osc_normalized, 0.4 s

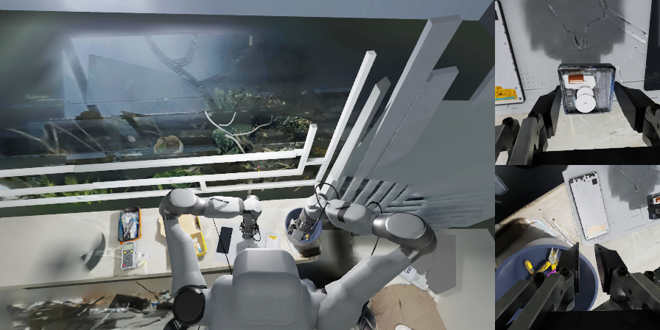R 364 -164 209, 0 24 -97, 37 90 22, 19. L 405 41 80, 0 2 -100, 13 99 1, 53. Camera -83 39 1470, 56 2 -83, 4 -100 1

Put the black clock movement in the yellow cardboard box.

[0.002, 0.000, 0.003, 0.000, -0.002, 0.003, 0.60, -0.058, 0.231, 0.047, -0.004, 0.001, 0.095, 0.75]
